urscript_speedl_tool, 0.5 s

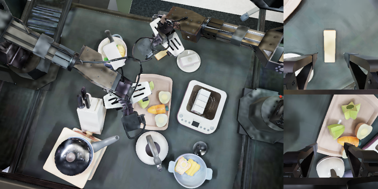R -27 659 100, 23 97 -11, 94 -20 26, 55. L 91 708 322, -1 100 1, -59 -2 81, 47. Camera 759, 0 98 18, 100 0 0

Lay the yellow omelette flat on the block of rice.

speedl(in_tool([0.000, 0.000, 0.000, 0.00, 0.00, 0.00]), a=5) # right
rq_move(28) # right
speedl(in_tool([-0.001, -0.002, 0.032, 0.02, 0.00, 0.00]), a=5) # left
rq_move(62) # left
